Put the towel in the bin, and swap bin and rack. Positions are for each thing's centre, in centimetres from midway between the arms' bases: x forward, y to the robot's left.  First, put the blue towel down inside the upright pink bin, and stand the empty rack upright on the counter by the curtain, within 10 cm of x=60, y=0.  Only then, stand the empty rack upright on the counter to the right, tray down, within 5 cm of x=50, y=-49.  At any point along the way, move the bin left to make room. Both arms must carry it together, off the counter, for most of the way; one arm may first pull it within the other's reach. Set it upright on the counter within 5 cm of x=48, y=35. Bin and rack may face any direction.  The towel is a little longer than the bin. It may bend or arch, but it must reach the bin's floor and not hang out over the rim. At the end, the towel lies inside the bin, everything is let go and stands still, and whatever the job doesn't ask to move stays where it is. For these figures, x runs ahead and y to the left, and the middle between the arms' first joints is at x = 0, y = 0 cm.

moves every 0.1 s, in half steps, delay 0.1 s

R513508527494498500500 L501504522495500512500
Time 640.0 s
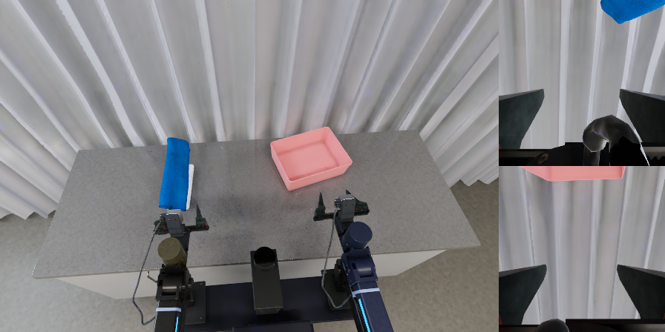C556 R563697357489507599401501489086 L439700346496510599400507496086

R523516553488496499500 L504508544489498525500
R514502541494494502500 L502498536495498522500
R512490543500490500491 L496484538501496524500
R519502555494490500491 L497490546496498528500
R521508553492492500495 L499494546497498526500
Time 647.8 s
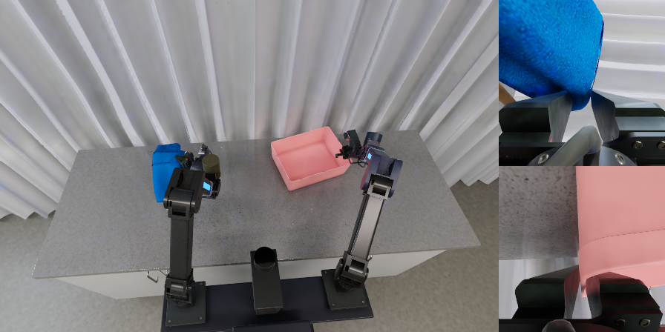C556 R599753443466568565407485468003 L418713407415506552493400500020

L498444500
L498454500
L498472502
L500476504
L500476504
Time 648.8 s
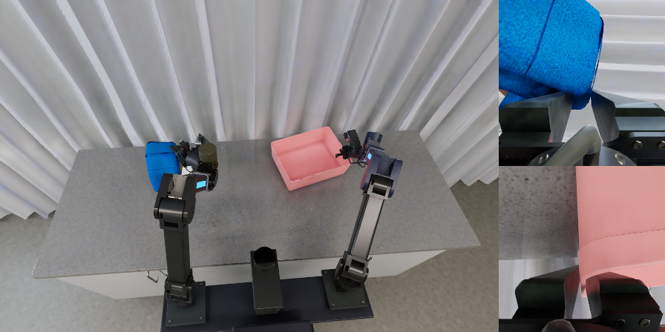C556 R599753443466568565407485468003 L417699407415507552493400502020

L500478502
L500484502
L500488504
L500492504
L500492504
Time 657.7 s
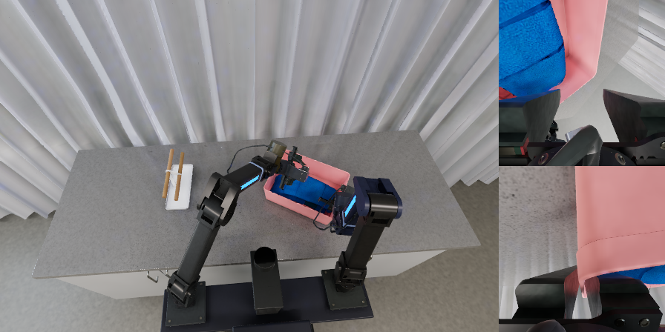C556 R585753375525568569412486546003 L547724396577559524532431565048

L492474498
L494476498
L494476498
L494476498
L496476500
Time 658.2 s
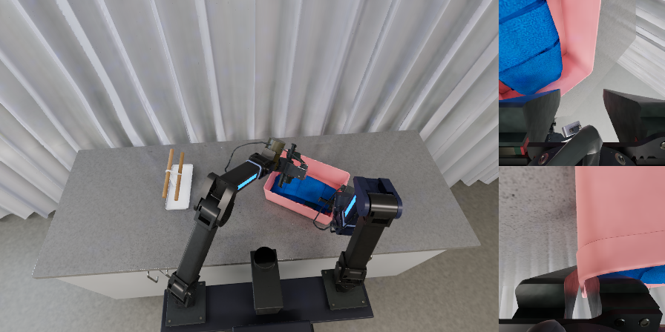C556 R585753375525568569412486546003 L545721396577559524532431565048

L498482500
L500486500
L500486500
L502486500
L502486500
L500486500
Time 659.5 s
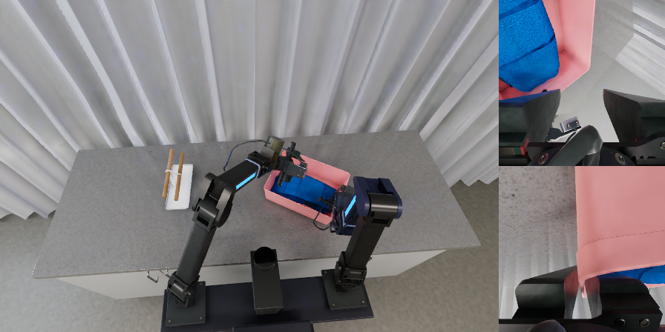C556 R585752375525568569412486546003 L544719395577558525531431565048

L423486510500462502500
L419486513500460502500
L441492511498468500500
L439494509498468500500
L432494506498466502500
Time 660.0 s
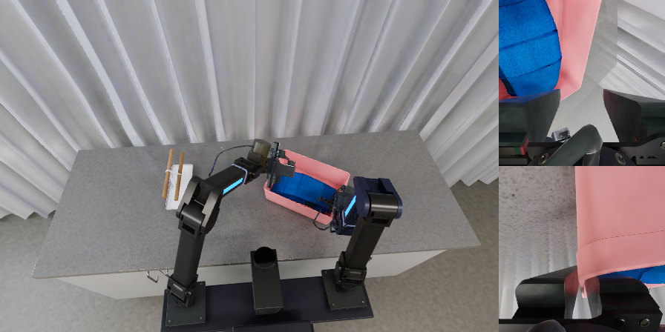C556 R585752375525568569412486546003 L528716396568559542515432571048

L439492509500470502500
L437490510500468500500
L430492506498464500500
L440492507500470502500
L437490509500468502500
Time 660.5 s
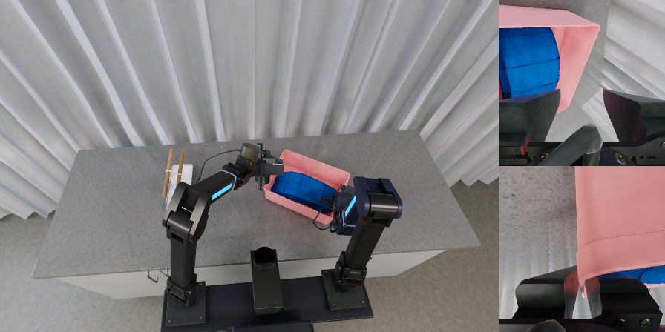C556 R585752375525568569412486546003 L513714397556561557499432573048

L430494504498466502500
L438494505498470500500
L436494504500468500500
L428496502500464502500
L438496505500468502500
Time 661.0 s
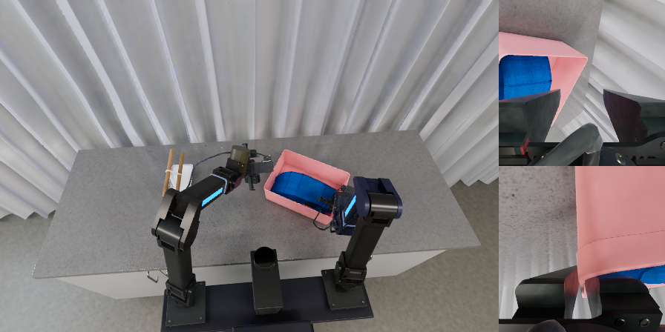C556 R585752375525568569412486546003 L499713397541562567483433572048

L436496504500468500500
L428502500498464500500
L438500503500470502500
L436500502500468502500
L428504498498464502500
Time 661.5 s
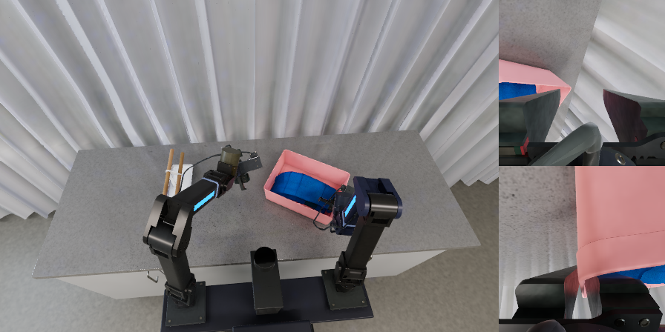C556 R585752375525568569412486546003 L485712398525563574469433568048

L436502498498470500500
L436506498500468500500
L428508496500464500500
L438506497500470500500
L434504498500468500500
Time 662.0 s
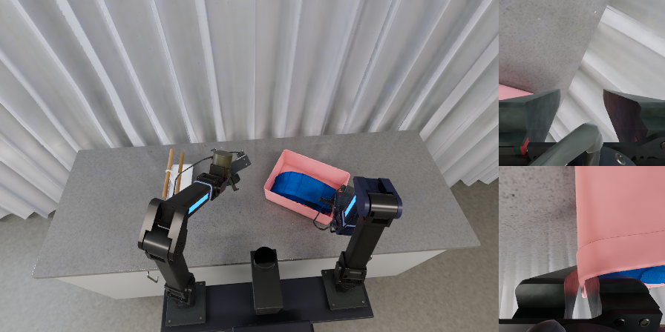C556 R585752375525568569412486546003 L470714398506564576454434559048

L430510494500466500500
L438510495500470500500
L436510494500468500500
L430512494500464500500
L438512493500470500500
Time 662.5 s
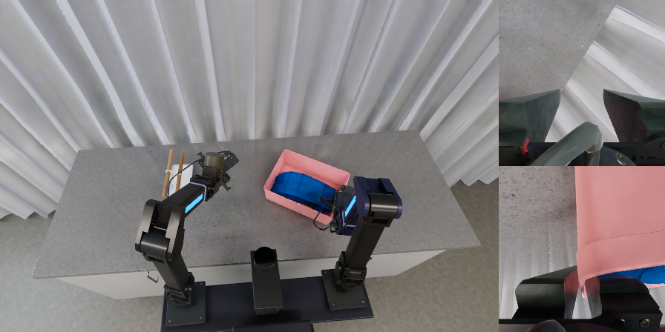C556 R585752375525568569412486546003 L456716397490565575441435548048

L434516490500468500500
L428522490500464500500
L438516493500470502500
L436516492500468502500
L430520490500466500500
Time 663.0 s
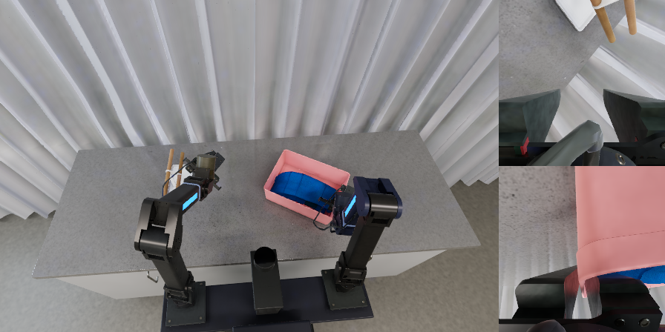C556 R585752375525568569412486546003 L443721395475566571432436536048

L438518491500468500500
L438518491500468502500
L433522488500466502500
L436516490500468502500
L440510493502470502500
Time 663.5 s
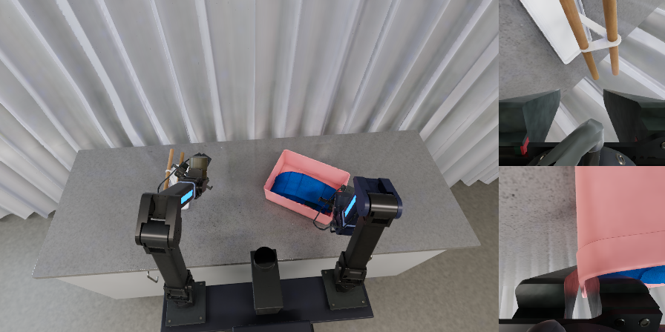C556 R585752375525568569412486546003 L428726393459568561425437520048

L446510493502472502500
L444512491502472502500
L458508494502478502500
L466504496502482502500
L470504496502484502500
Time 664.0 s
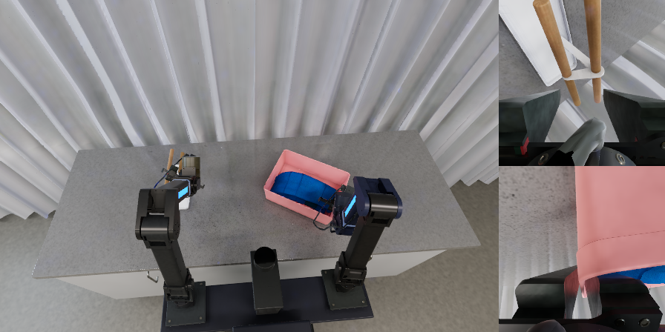C556 R585752375525568569412486546003 L418729392450568554423437508048

L470504494500484502500
L474502495500486502500
L478502495500488504500
L478502495502488504500
L478502495502488504500
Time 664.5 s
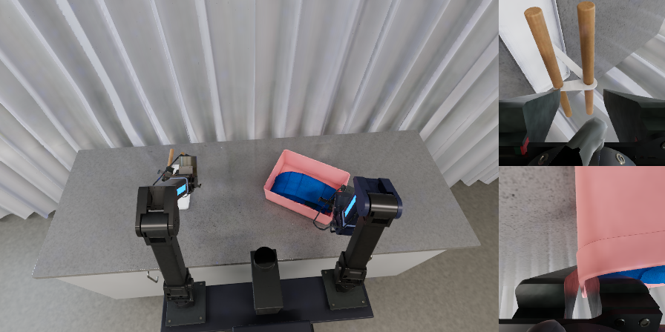C556 R585752375525568569412486546003 L414731391446569549422437503048

L478500497502488502500
L484496497502490502500
L490496497502494504500
L492496498
L494496498
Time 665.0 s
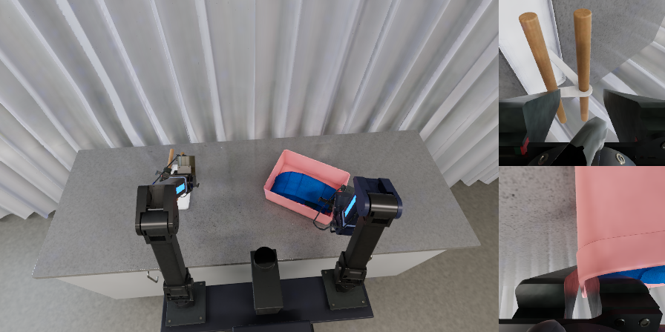C556 R585752375525568569412486546003 L412732391445568548422437499048

L494496498
L494498498
L496498498
hold
hold
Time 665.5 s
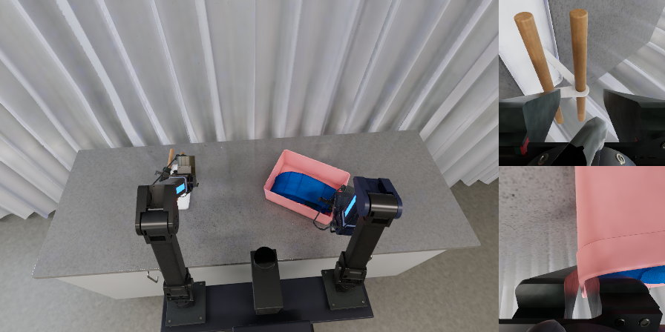C556 R585752375525568569412486546003 L411731391443567547423436498048

hold
hold
L487514509
L475528519
L466536526
L466534534502504498500
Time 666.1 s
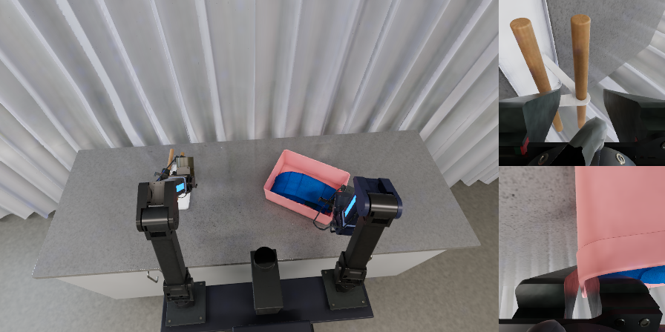C556 R585752375525568569412486546003 L407736393442567546424436497048

L472528530502504496495
L479522525500504498495
L485516521500504498492
L487516521500504498494
L489510513500502500460
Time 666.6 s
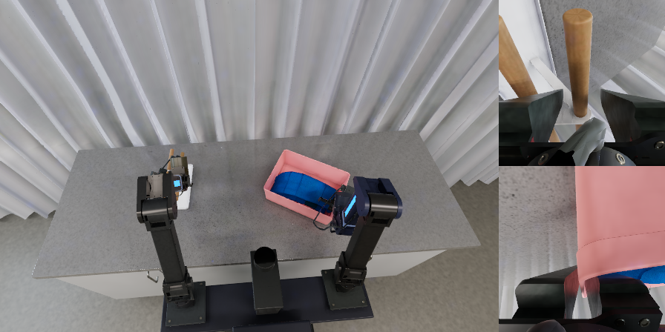C556 R585752375525568569412486546003 L402742398443568547423437498039

L496504508500502500461
L500498506500502500476
L500496506502502500485
L500496506502502500485
L500496506502502500485
L500476502
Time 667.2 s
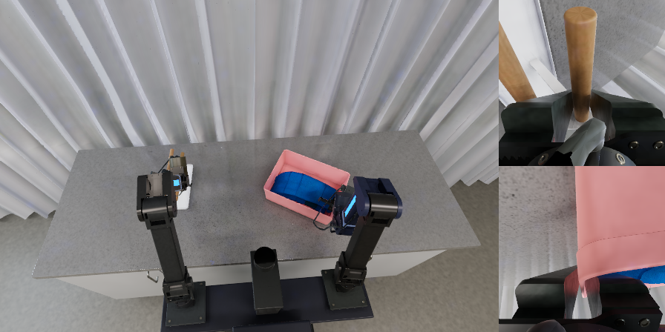C556 R585752375525568569412486546003 L402743398444568547423437499016

L500454500
L500438498
L496428504
L496448508506498500490
L496470506
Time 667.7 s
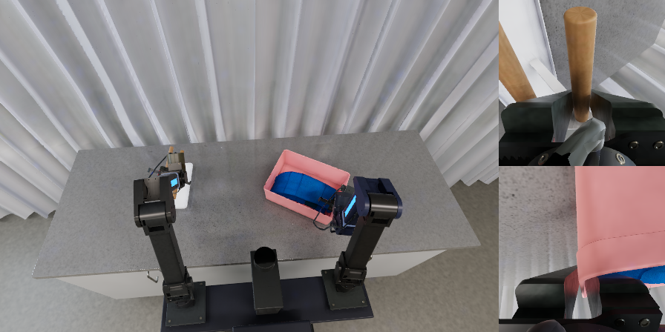C556 R585752375525568569412486546003 L402734397444569546422437501016

L496484504
L496484506
L498482508508498502490
L498482508508498502490
L496484508506498502490
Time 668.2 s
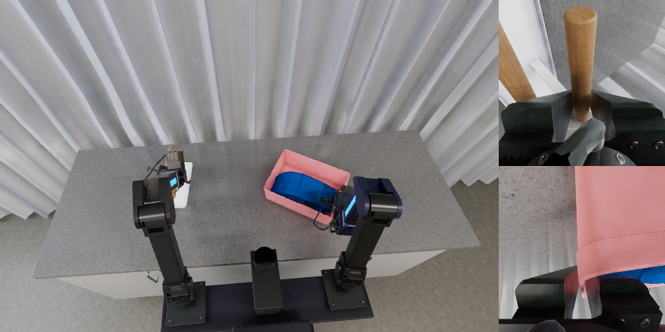C556 R585752375525568569412486546003 L402733397445569546422437501016

L498490504
L498494502
L498496502
L500496502
L500496502
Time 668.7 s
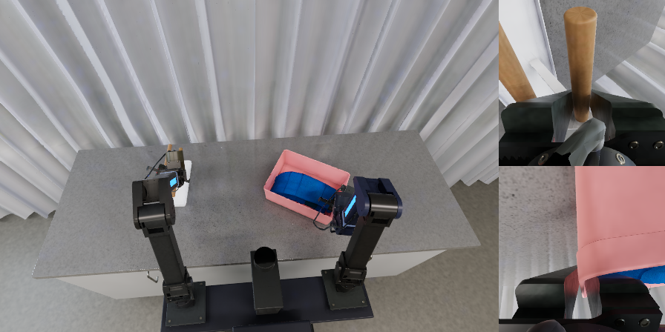C556 R585752375525567569412486546003 L402733397444568546423437500016

hold
hold
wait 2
L525500519500514500490
L548498539502528500490
L565498554500538498490
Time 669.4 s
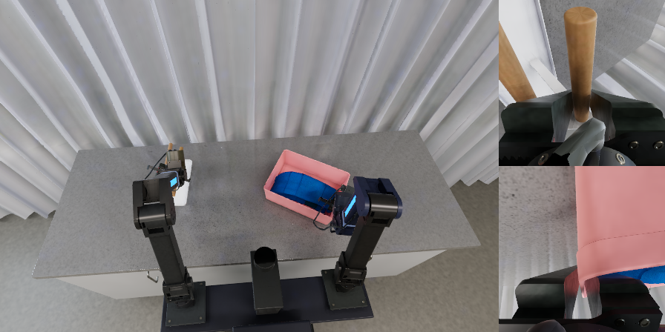C556 R585752375525567569412486546003 L405731400446567550423436503016

L571502556498542498490
L554506541498532498490
L552508537498532500490
L558506543498534500490
L554506541498532498490
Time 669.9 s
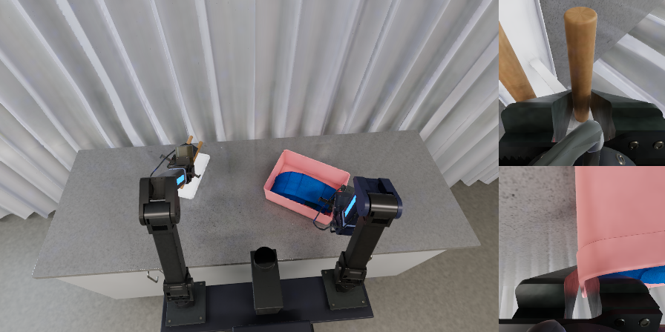C556 R585752375525567569412486546003 L418730411460567562427436522016

L558506541498534498490
L564506544498536498490
L556508537498532500490
L562508538498536498490
L566510540498538498490
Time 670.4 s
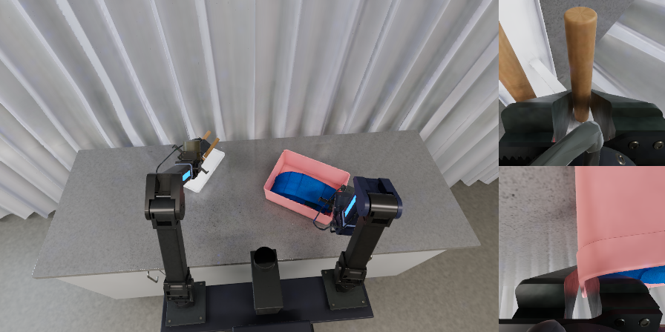C556 R585752375525567569412486546003 L430730420475567570433436537016

L558510535498534498490
L566510534496534498490
L570512536496536498490
L562514530496534498490
L567516528496536498490
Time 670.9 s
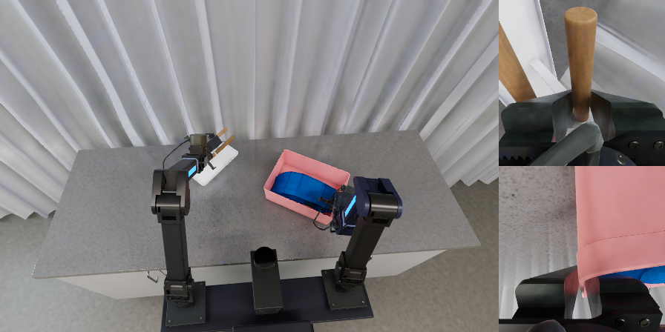C556 R585752375525567569412486546003 L443730429492566574443435551016

L570516532496538500490
L567516528496536498490
L573516526496538496490
L575518528494538498490
L569518524494536498490
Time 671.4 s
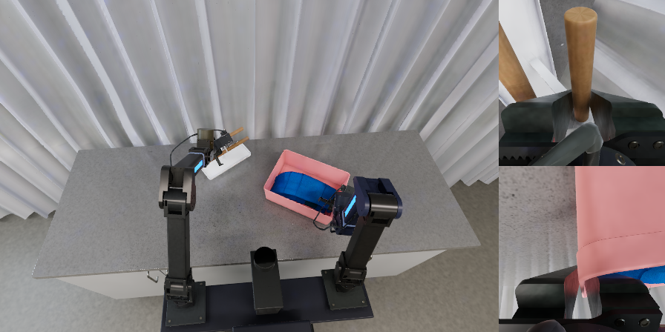C556 R585752375525567569412486546003 L456730438508566574457435563016

L575520520494538496490
L577522524494540496490
L571520520496536498490
L575520518494538498490
L579520520494540496490
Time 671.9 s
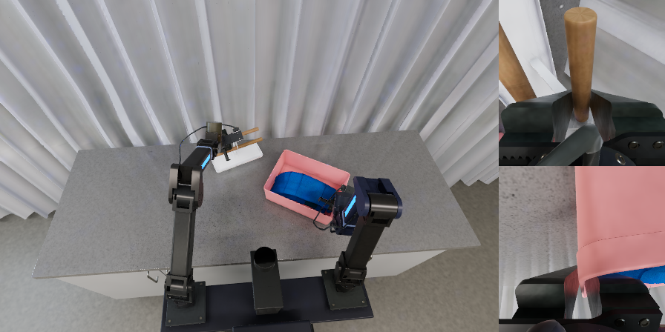C556 R585752375525567569412486546003 L470732445524567570473435571016

L569522516494538496490
L562534505492534496490
L554546503492530496490
L538554496492522496490
L525560489492514496490
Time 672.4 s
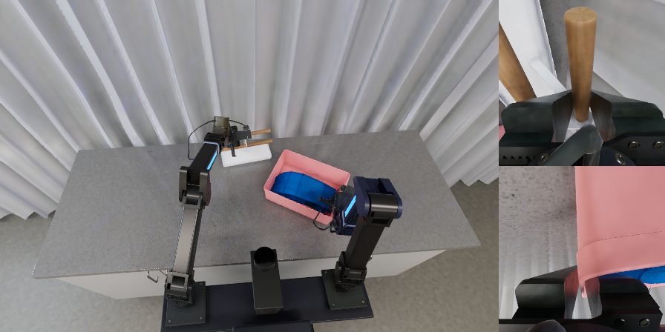C556 R585752375525567569412486546003 L481737451536567565486435575016

L517552487494510496490
L515542491496510494490
L515530491496510494490
L515524489496510496490
L515516489496510496529
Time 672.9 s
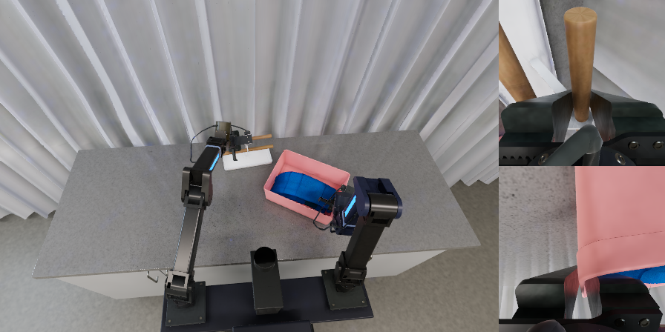C556 R585752375525567569412486546003 L481742451536568564487436575016

L515516489496508494529
L513518487494508496523
L509528480490508497505
L505530480488506499500
L503526486492504500500
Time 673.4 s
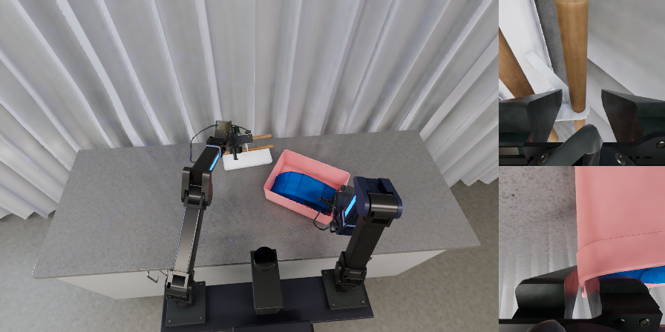C556 R585752375525567569412486546003 L483741450540566563488435575044

L500520492
L491494483
L482476471
L474460464
L474448468
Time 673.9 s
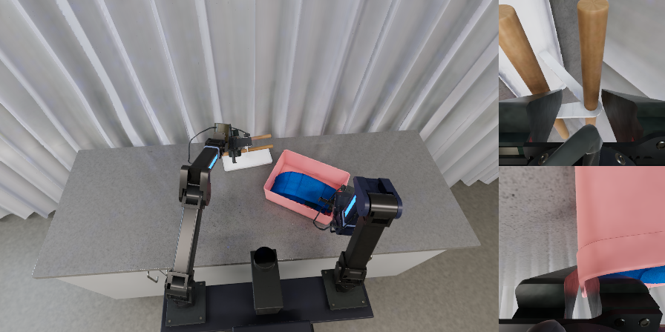C556 R585752375525567569412486546003 L481741445541569560488439578044

L479428475
L483418479
L487420483
L489430485
L495460490
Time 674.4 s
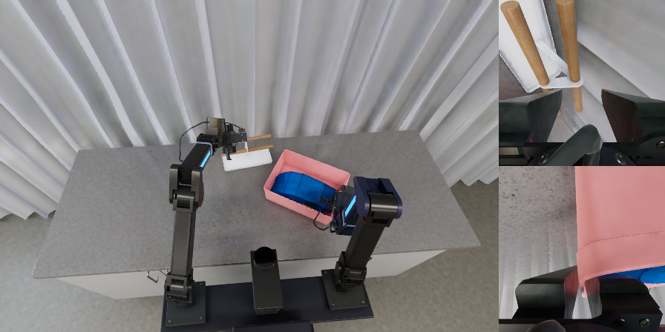C556 R585752375525567569412486546003 L477725440541567562488437577044

L498482494
L500490500
L500490500
L500490500
L500490502
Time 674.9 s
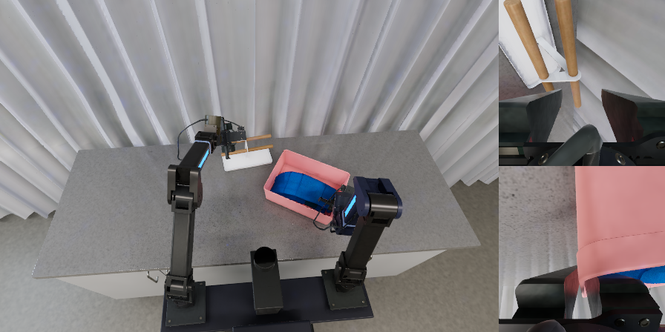C556 R585752375525567569412486546003 L477724439541568561488438577044

L500492502
L500492502
L500494500
L498496500
hold
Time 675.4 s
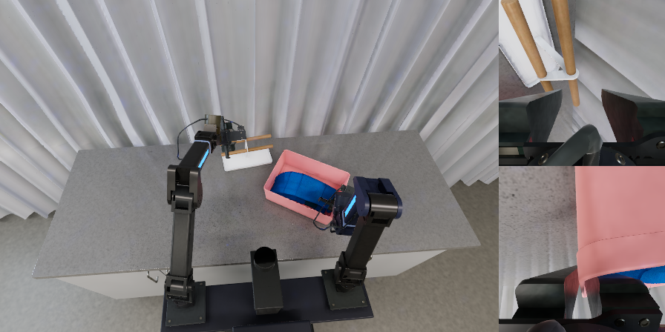C556 R585752375525567569412486546003 L477722439541567562488437577044

hold
hold
L515510487494490494500
L528516472487482485500
L540518462483472479500
L546516461481468475500
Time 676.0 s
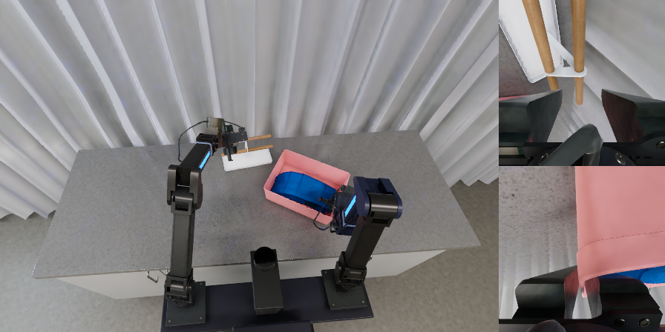C556 R585752375525567569412486546003 L481725434541569560478444580044

L544516460481466475500
L538516462481466475500
L540516460481464475496
L540516460481464475500
L542516460481466475500
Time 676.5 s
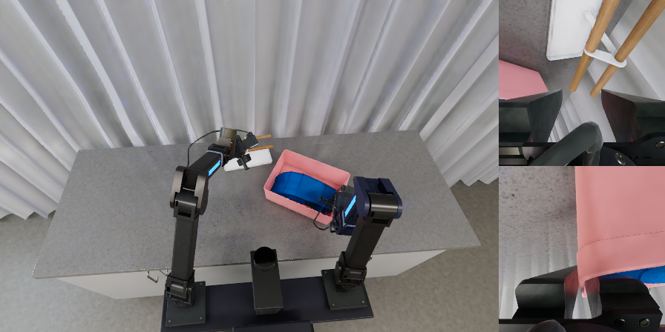C556 R585752375525567569412486546003 L492730423540571558450464579041

L540516462481466475500
L540516462481464475500
L542516460481464475500
L542516460481464475500
L540516462483466475500
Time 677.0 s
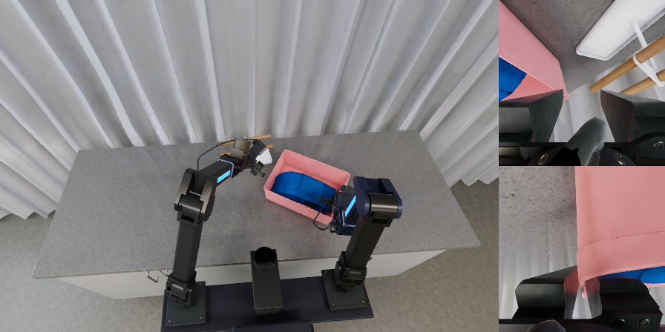C556 R585752375525567569412486546003 L502735412540573556427488568041

L523508479491476483500
L519506485491478485494
L517506485491478487494
L521508479491478487500
L517506485495484490500
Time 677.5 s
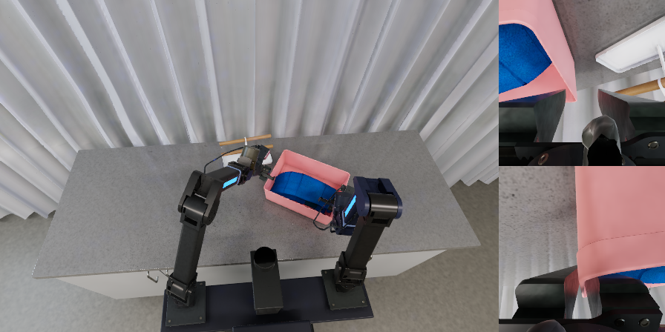C556 R585752375525567569412486546003 L509738406540574554417504556036

L511502491496486492500
L508500494498486494500
L508500492498488494500
L508502492498490496500
L506502494498490496500
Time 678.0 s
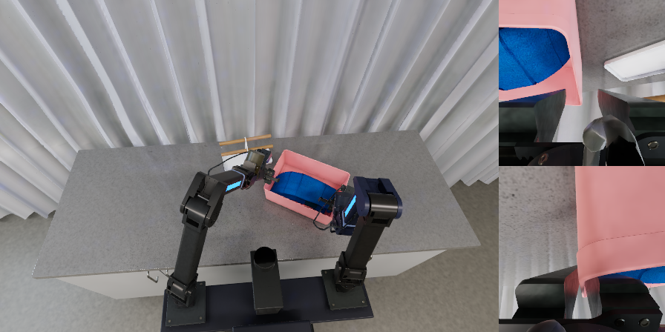C556 R585752375525567569412486546003 L511739403541574554414512549036

L508502494498488496500
L506500496498490496500
L502498500500494498500
L498498502
L496498504
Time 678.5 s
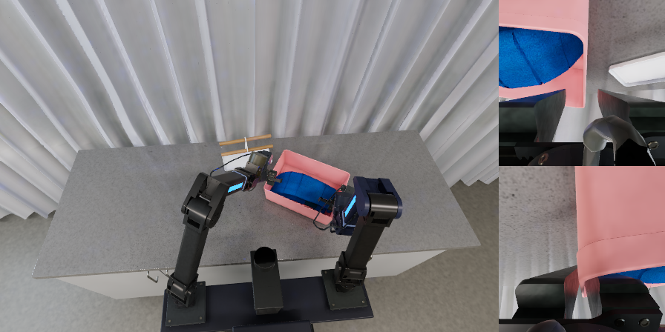C556 R585752375525567569412486546003 L513739401541574553413516546036

L496498504
L496498504
L496498504
L498498504
hold
hold
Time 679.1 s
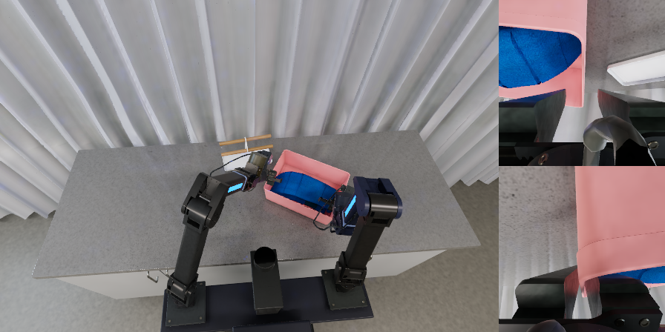C556 R585752375525567569412486546003 L513739402540573554412515545036

hold
hold
L504520504
L508540508
L508558508
L508558508500498502500
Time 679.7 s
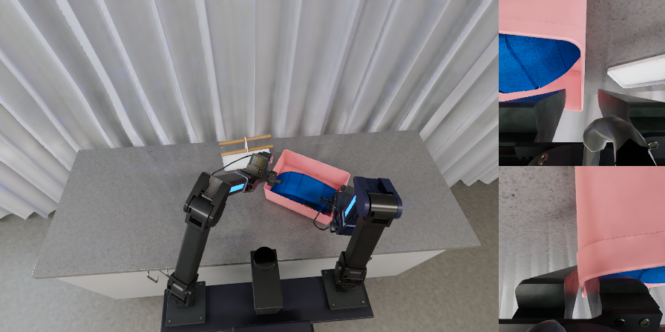C556 R585752375525567569412486546003 L514745402540574554412515545036

L510550509502498500491
L510546505502500500491
L506528502502500498469
L502510504502500500473
L502502502500500500487
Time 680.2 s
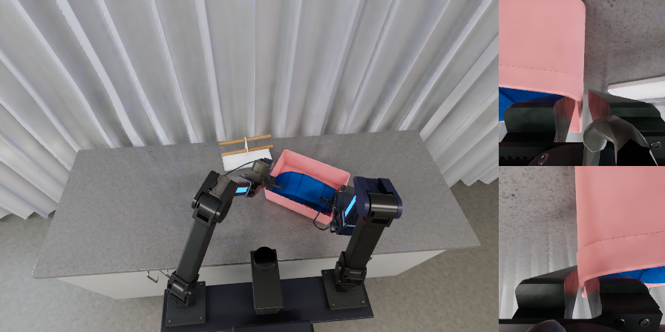C556 R585752375525567569412486546003 L515753403540573555412514545003

L498506500
L498506500
L498504502
R500482498 L500488498
R498466496 L498470496
R498456496 L496456496
R498454496 L496454494
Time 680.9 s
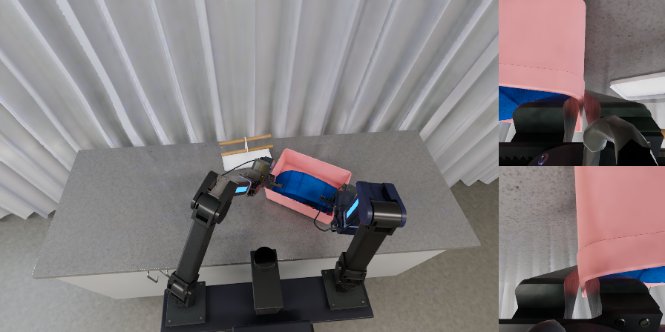C556 R586747374526567570412486546004 L516748403541573555412515545003

R496458494 L496456492
R496460494 L496458494
R496476498 L494474496
R496492500 L494490498
R496500500 L496500500
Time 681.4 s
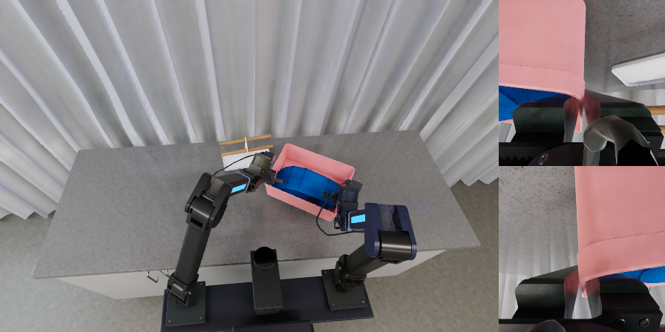C556 R585739373526567569412486546004 L516741402540573555412515545003

L496498500
L496498502
R498500504 L496498502
R498500504 L496498502
R496498504 L498498502
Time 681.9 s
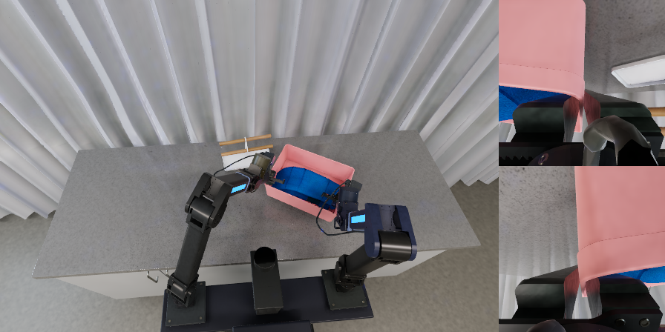C556 R585740373526568569412486546004 L516741402540574555412515545003

R498498502
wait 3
R484498501500490502497 L477496479502490500498
R470496498500482502497 L456494457502484500498
R468496496500482500497 L453494453502482500498
R464496494500482500497 L453496453500480498498
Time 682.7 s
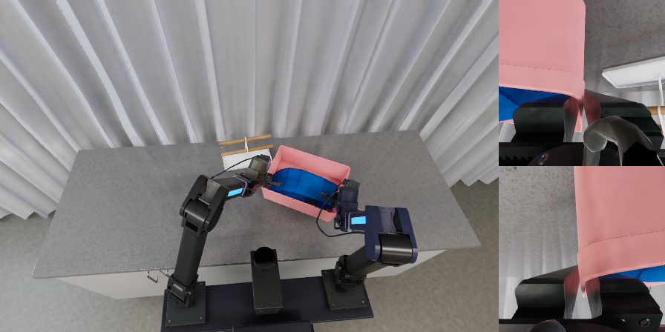C556 R581739373519567571409485538004 L509740396535573559408514537003

R456496494498478500497 L451496449500478498498
R452496495498478500497 L445496447500476500498
R462498496498482500497 L460496460500480500498
R456500498500482500497 L456498463500482500498
R444500499500482500497 L446498461502482498498
